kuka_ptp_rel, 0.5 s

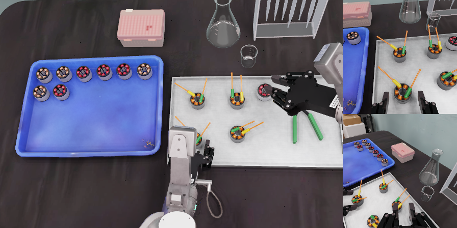R joints 17 50 -27 -103 37 22 32, 491 -111 152, 50 76 -40, 83 -55 0, 21. L joints 13 9 40 -112 -21 34 44, 410 50 34, 84 -8 -54, -9 -100 1, 53. Camera 125 -18 857, 39 13 -91, 5 -99 -12

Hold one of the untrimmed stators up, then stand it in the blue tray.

R: GRIP(20.2)
L: PTP_REL {A1 -2.24, A2 -0.01, A3 0.13, A4 3.36, A5 -1.28, A6 -1.83, A7 -0.37}
L: GRIP(0.0)
